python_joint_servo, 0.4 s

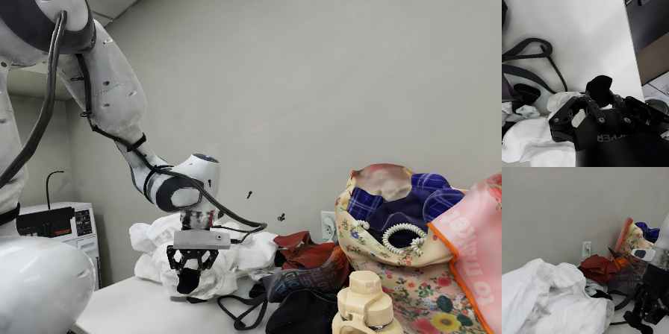R joints 17 -7 0 -150 33 145 -64, 417 178 130, 2 33 -94, -80 57 19, 43. Camera -60 -444 427, 79 62 -1, 61 -78 -8
arm.servo_j([0.298, -0.124, 0.007, -2.613, 0.578, 2.535, -1.111])
arm.gripper.move(0.043)

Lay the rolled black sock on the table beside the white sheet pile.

arm.servo_j([0.415, -0.084, 0.116, -2.702, 0.769, 2.775, -0.999])
arm.gripper.move(0.004)
